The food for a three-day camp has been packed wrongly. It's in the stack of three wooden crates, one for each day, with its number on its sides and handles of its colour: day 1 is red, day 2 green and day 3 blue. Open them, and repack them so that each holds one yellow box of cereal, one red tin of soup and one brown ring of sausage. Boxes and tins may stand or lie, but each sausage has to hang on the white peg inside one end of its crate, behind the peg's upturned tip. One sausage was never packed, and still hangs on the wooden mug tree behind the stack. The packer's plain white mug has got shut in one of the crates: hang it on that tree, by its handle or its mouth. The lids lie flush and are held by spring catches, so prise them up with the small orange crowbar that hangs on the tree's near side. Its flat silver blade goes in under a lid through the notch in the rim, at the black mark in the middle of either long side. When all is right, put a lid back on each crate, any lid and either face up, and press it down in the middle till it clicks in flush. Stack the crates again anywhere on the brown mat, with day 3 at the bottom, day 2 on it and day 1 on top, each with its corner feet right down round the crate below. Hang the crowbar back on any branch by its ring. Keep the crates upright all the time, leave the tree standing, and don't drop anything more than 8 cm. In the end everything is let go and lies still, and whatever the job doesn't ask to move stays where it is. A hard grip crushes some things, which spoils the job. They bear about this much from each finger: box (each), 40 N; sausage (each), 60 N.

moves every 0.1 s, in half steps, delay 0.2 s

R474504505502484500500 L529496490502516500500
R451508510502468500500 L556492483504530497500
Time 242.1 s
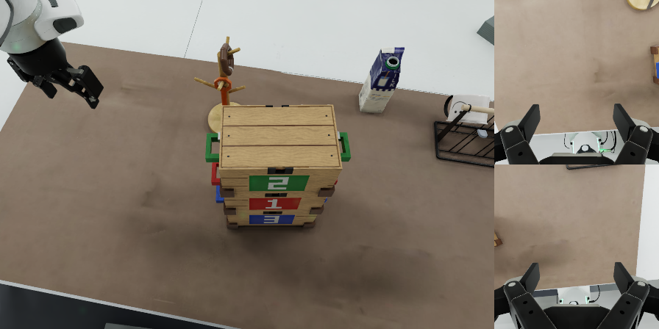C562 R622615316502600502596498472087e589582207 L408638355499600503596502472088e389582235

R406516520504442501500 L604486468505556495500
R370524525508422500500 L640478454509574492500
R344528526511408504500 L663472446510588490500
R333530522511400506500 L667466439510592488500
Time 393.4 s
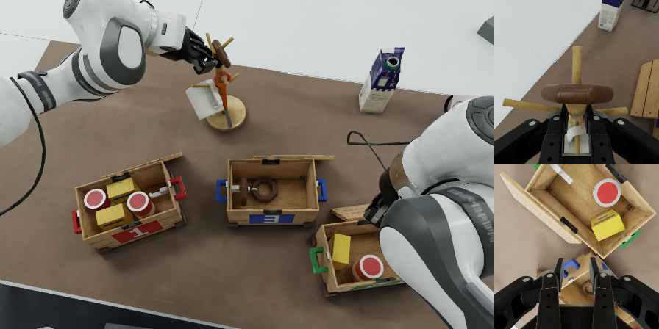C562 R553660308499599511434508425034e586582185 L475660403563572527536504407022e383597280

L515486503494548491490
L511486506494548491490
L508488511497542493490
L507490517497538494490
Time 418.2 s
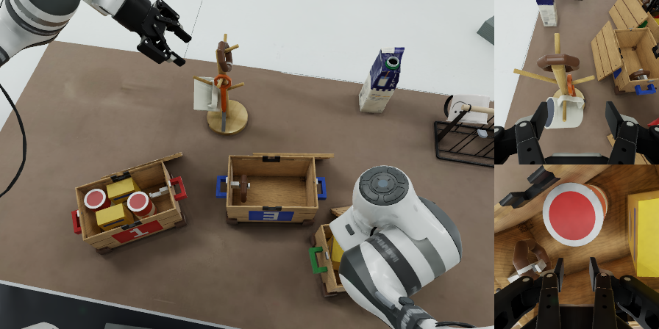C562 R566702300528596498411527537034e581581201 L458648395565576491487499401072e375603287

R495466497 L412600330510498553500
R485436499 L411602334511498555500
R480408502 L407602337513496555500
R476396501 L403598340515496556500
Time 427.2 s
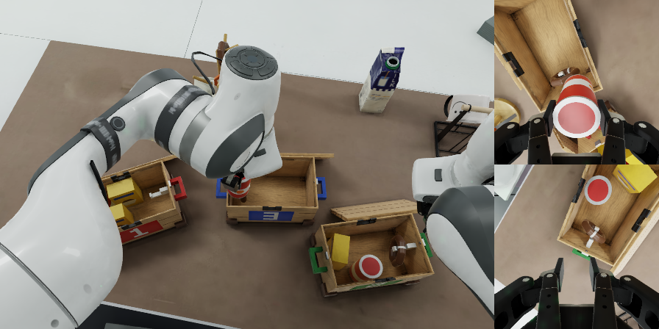C562 R580662293513599488450517585034e586582182 L490671330495600500458498409053e420590237

L663496542505520493490
L628514542505518495490
L587504538505514493490
L559476529502510487490
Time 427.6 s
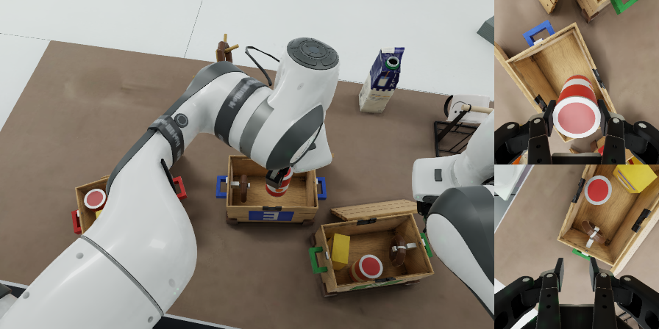C562 R580662293513599488450517585034e586582182 L510671330496600498453496412053e433599242

L543448522500508482490
L536432515498506478490
L535430512498506478490
L533434512498506478490
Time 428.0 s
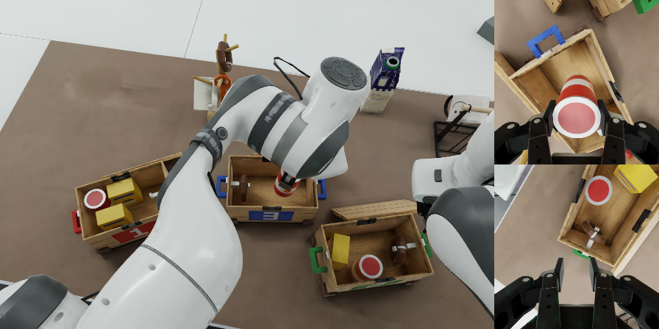C562 R580662293513598488450517585034e586582182 L517680334490599501450496413053e443608244

L526442509499506482490
L515460503497504486490
L508482498497502493490
L503500495
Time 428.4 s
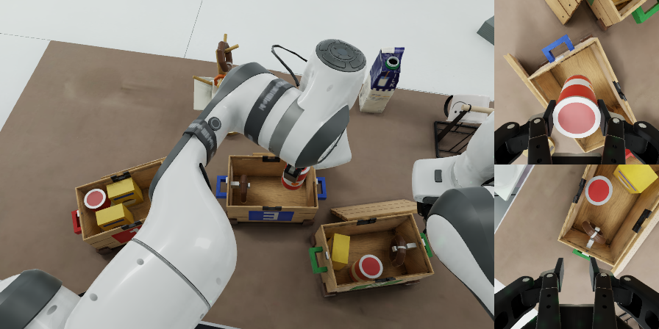C562 R580662293513598488450517585034e586582182 L520674335496600501448499414053e442607245

L502510498
L502512498
L500512500
L498510502
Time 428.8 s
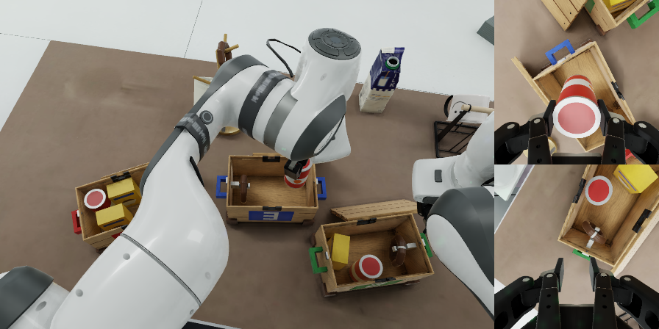C562 R580662293513598488450517585034e586582182 L521670335500600499447500415053e441606246

L497508505
L497506505
L499506504
L501504504
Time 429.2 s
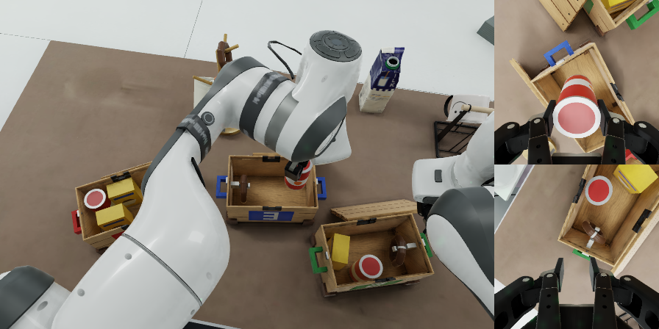C562 R580662293513598488450517585034e586582182 L521671335500600499447499415053e441606246

hold
hold
hold
L501498504
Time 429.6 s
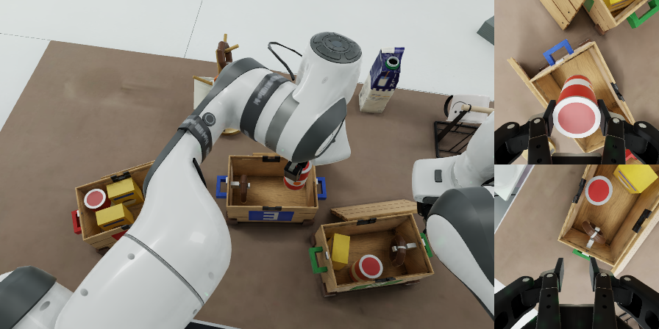C562 R580662293513598488450517585034e586582182 L521672335499600499447499415053e441606246

L500498502
L500498502
hold
hold
hold
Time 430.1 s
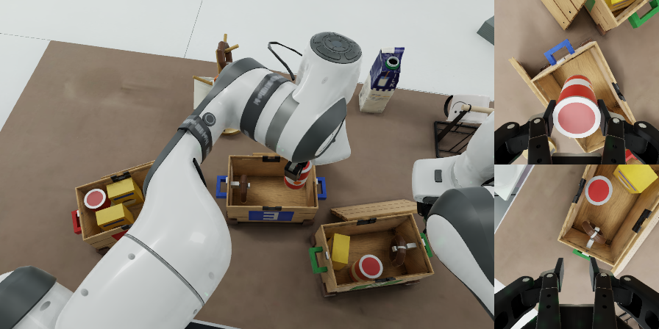C562 R580662293513599488450517585034e586582182 L521672335500600500447499415053e441606246

hold
L502516498
L502534498
L502556498
L501572496
L501588494
L501598494
L500604492
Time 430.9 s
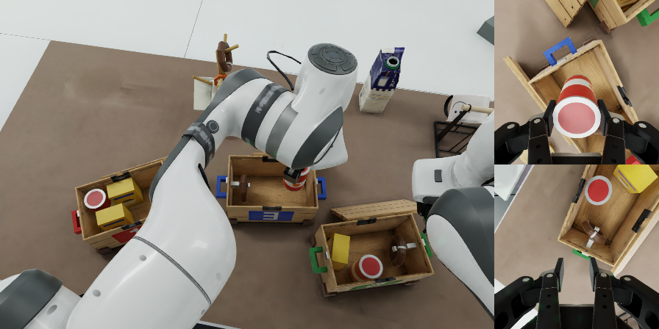C562 R580662293513599488450516585034e586582182 L521679336499600500449500414053e443607245

L500606492
L500586492
L500566492
L500544492
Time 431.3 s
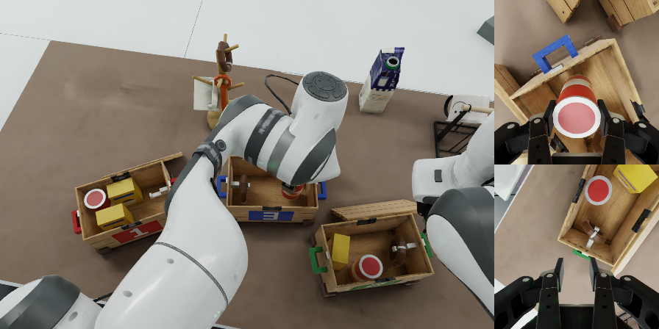C562 R580662293513599488450516585034e586582182 L521693336499600500449500414053e445610244

L502530489
L502518489
L504512489
L504508489
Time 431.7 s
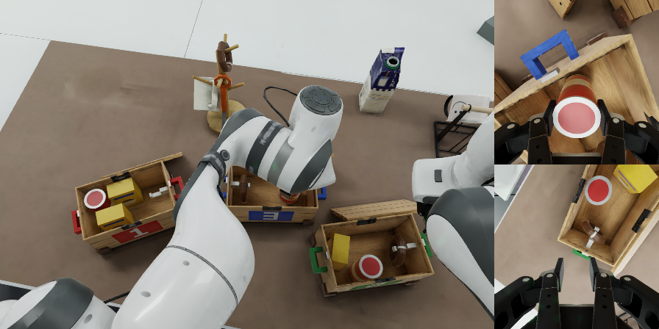C562 R580662293513599488450516585034e586582182 L521700337499600501449500414053e447612243

L504508489
L504508489
L504508489
L504506489
L502504491
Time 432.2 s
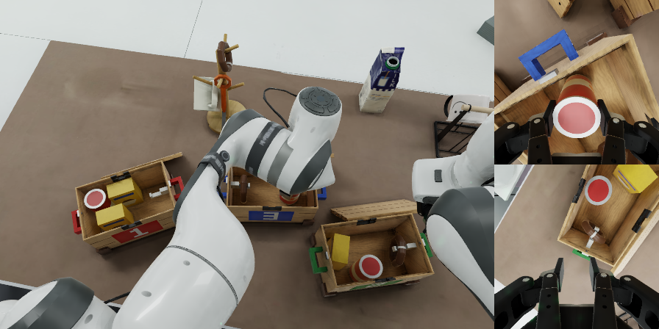C562 R580662293513599488450516585034e586582182 L521701336499600500449500414053e447612243

L501502494
L501502494
L499502494
L499502494
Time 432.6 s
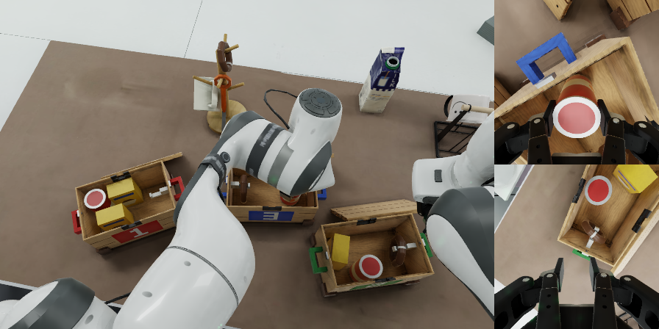C562 R580662293513599488450516585034e586582182 L521701336499600500448500415053e447612243

L499502494
L499502494
L499502494
L499502494
L501502494
L501502496
L499502496
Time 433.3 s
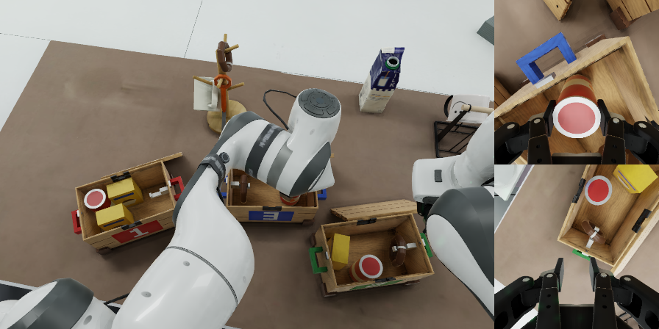C562 R580662293513599488450516585034e586582182 L521701336500600500448500415053e447612243

L499502496500500500518
L499502496500500500518
L499502496500500500518
L500500498500500502514
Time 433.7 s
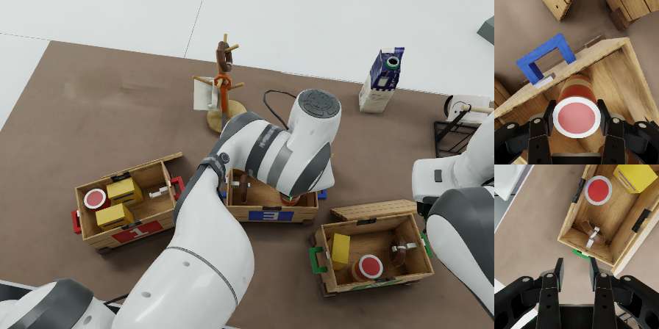C562 R580662293513599488450516585034e586582182 L521701336500600500448500415055e447612243

L500492508
L499486515
L499486516
L499488515
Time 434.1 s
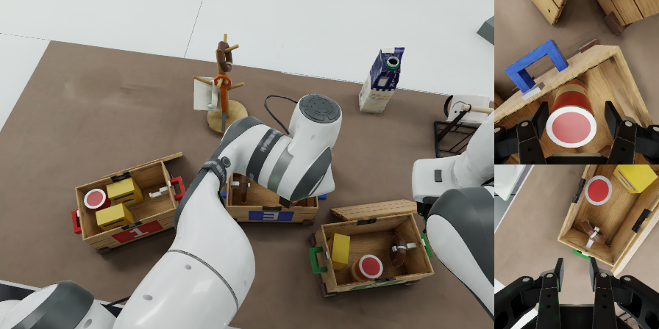C562 R580662293513599488450516585034e586582182 L521703333499600499447499415070e447612242

L500490512
L502494508
L501498506
L501500504
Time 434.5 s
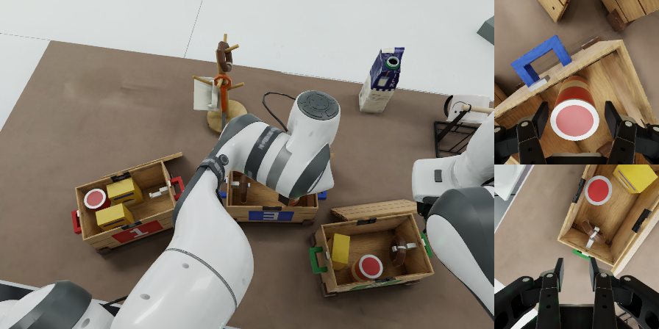C562 R580662293513599488450516585034e586582182 L521702334500600500448500415070e447612242

L499502504
L496504503
L496484503
L496464501
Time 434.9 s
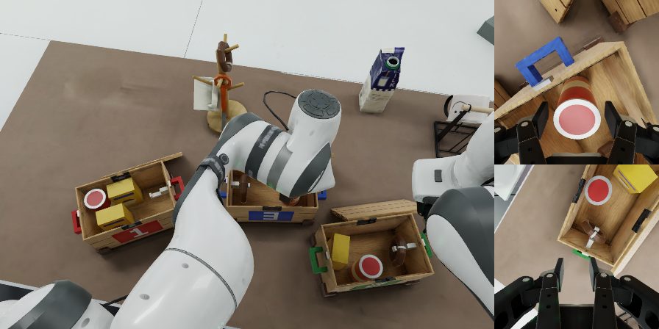C562 R580662293513599488450516585034e586582182 L521701335501600500448500415070e447612243

L496436501
L496412499
L455412490500488502500
L417418482498480500500
L370444468498470500500
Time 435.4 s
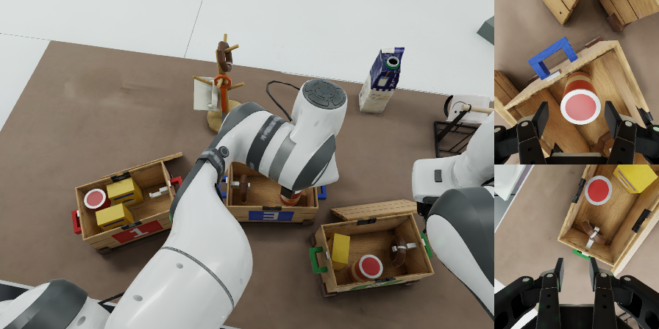C562 R580662293513599488450516585034e586582182 L521693336500600501447501415070e446610242

L338472452496464499500
L321494441493460495500
L318512436491460494500
L319524431491460494500
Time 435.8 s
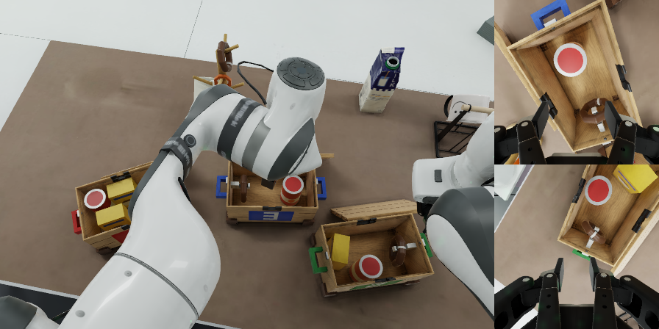C562 R580662293513599488450516585034e586582182 L505681338497600505459503409070e437602237

L324530433489460494500
L328534436491460494500
L330534444493460497500
L329532450498460500500
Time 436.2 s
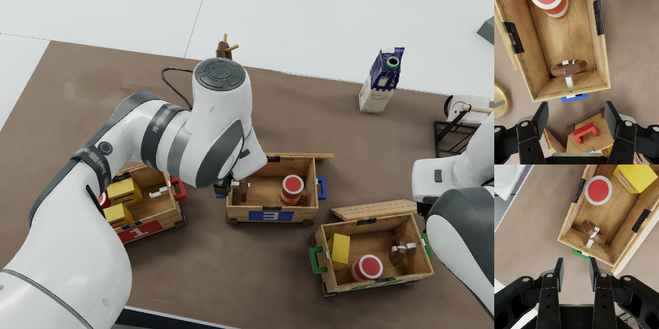C562 R580662293513599488450516585034e586582182 L479678332499600502479502402070e421591228

L328524454502458502500
L325518451504456501500
L324512445504456501500
L323510441504456501500
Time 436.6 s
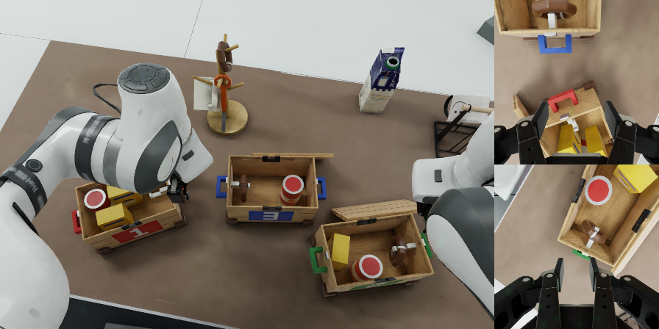C562 R580662293513599488450516585034e586582182 L454680329500600498498498400070e414589219

L325512440502458500500
L340530442502460498500
L352546443501464496500
L399570451499476496500
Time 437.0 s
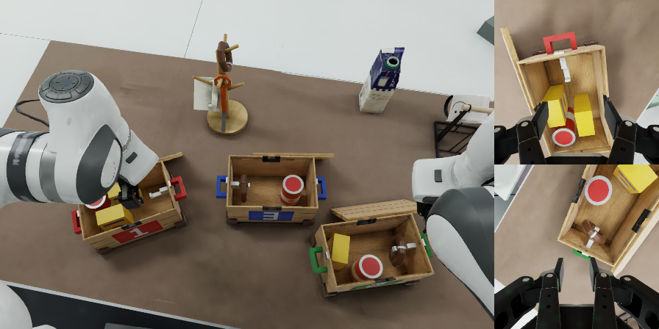C562 R580662293513599488450516585034e586582182 L428678325498600500520501402070e414593207

L439584461500486498500
L472572473
L490556478
L498538480
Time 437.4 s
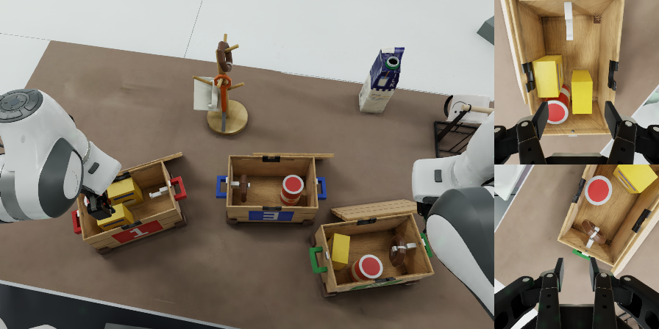C562 R580662293513599488450516585034e586582182 L413683321499600500532501405070e415595202

L500530482
L501528484
L501528484
L499526484
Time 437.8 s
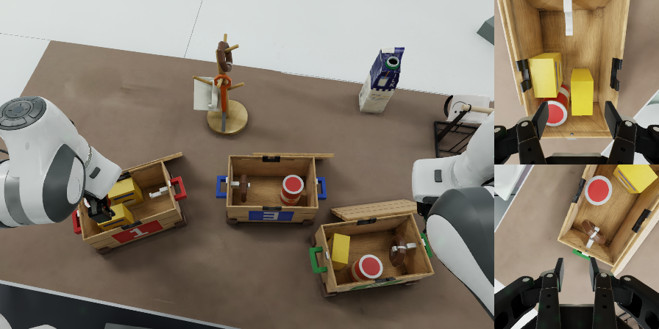C562 R580662293513599488450516585034e586582182 L412685320498600500532501405070e415595202

L497518486
L498506490
L499498496
L502496500
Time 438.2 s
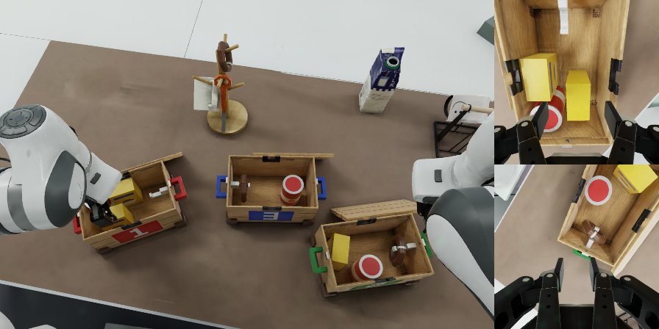C562 R580662293513599488450516585034e586582182 L412689319500600500533500406070e415596202

L502496500
hold
hold
hold
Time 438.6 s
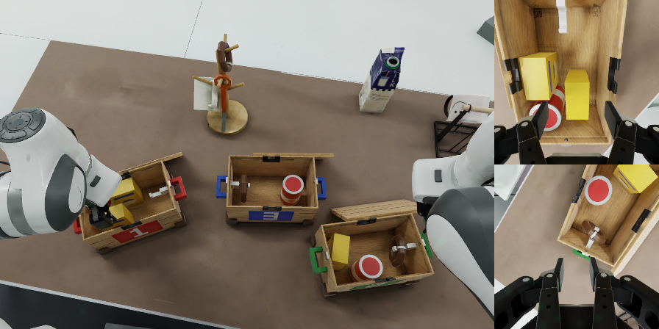C562 R580662293513599488450516585034e586582182 L412689318499600501533501406070e416597200

hold
L500500500498500498483
L500500500498500498483
L500500500498500498484
hold
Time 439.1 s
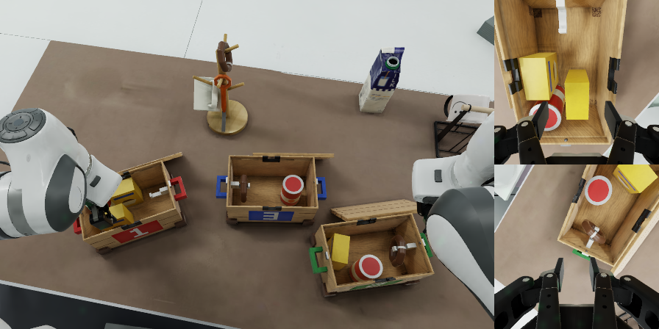C562 R580662293513599488450516585034e586582182 L412689318499600501533501406063e416597200

hold
hold
hold
hold
hold
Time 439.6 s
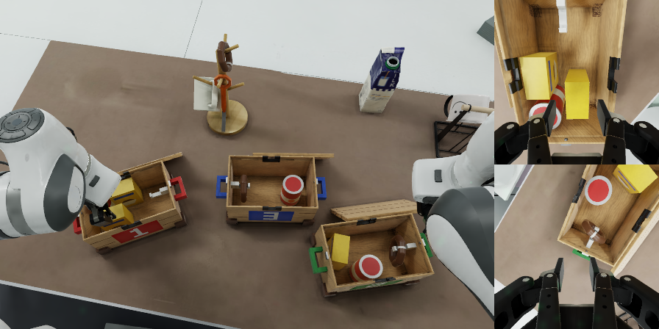C562 R580662293513599488450516585034e586582182 L412689318500600501533501406054e416597200

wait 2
L503514504
L501528504500498500500
L501538504
L501546506
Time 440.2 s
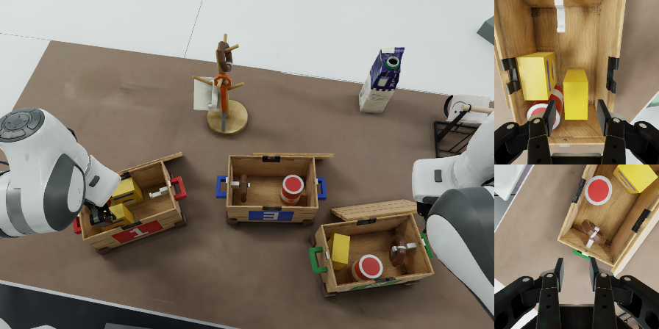C562 R580662293513599488450516585034e586582182 L412689318500600500533500406054e415596201

L501550506
L501550506
L501544506
L501538506
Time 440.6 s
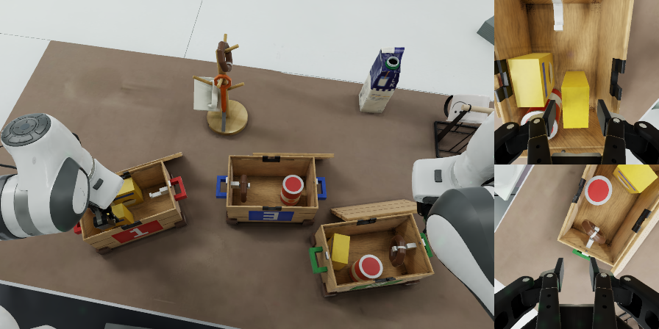C562 R580662293513599488450516585034e586582182 L412695318500600498533498406054e415595203

L501526506
L501516506
L501510506
L501508506
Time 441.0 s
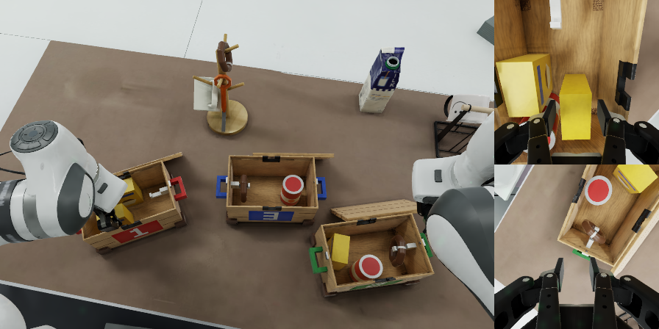C562 R580662293513599488450516585034e586582182 L412699318501600498533498406054e414593206

L501506504
L500504500
hold
hold
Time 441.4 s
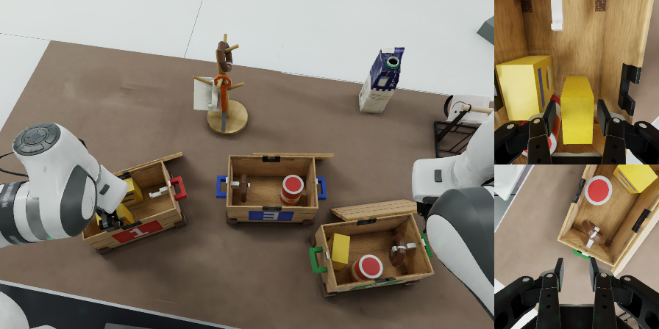C562 R580662293513599488450516585034e586582182 L412700318500600500533499406054e414593206

hold
hold
L498498500500498500460
L498498500500500500460
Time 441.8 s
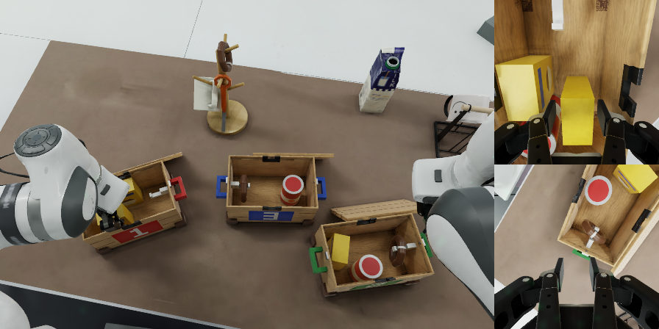C562 R580662293513599488450516585034e586582182 L412701319500600500534500406054e414593206

L498498500500500500460
L498498500500500500462
L498498500500500500463
L498498500500500500463
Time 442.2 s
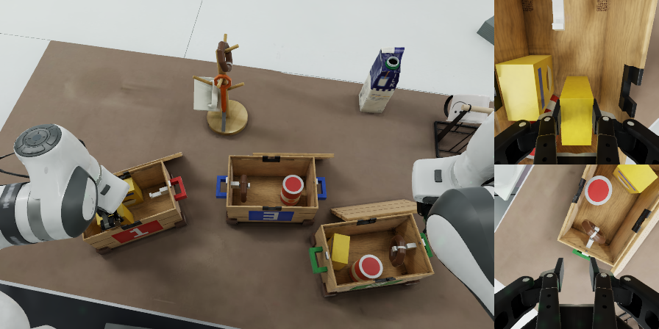C562 R580662293513599488450516585034e586582182 L412701319500600500534500406037e414593206

L498498500500500500463
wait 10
L500482498
L500468498
L502440498
L504418499
L504398499
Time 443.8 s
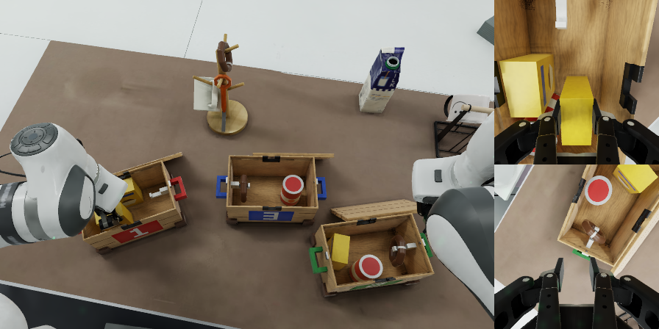C562 R580662293513599488450516585034e586582182 L412699319501600500535500406037e414594205

L500388498501504506490
L498382498499504506490
L498378498499504506490
L539400503499530506490
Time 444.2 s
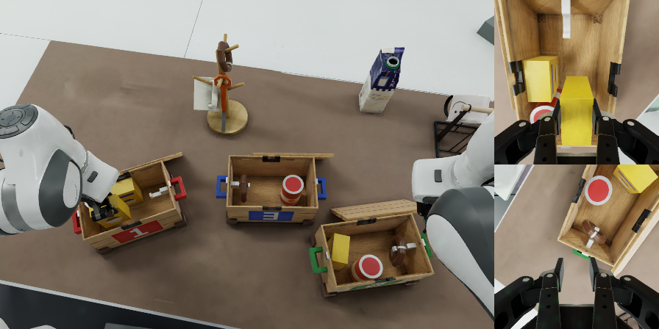C562 R580662293513599488450516585034e586582182 L413686319503600501535500406037e415596201

L581422507498554509490
L622454511498580509490
L647476514496596509490
L659492520493604507490
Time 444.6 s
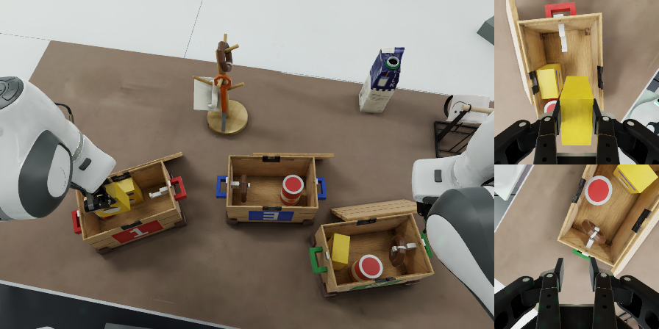C562 R580662293513599488450516585034e586582182 L420671320503600503521502402037e413596198

L665500529493608505490
L667502539493610503490
L669502542493610503490
L674502544492610502490
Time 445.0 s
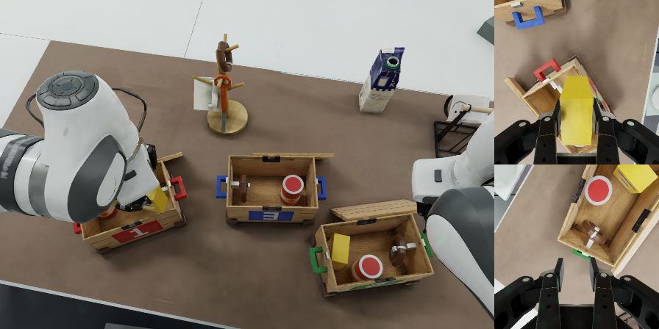C562 R580662293513599488450516585034e586582182 L443668319500600503471503404037e407592202

L677502543494610501490
L681502542494612499490
L683500542494612499490
L685500541491610498490
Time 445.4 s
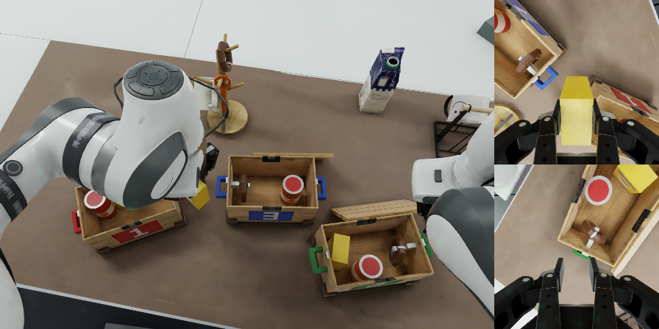C562 R580662293513599488450516585034e586582182 L467667321499600503425501434037e403586219

L688500543491608498490
L652520539489582496490
L614540533487558494490
L567542530487534496490
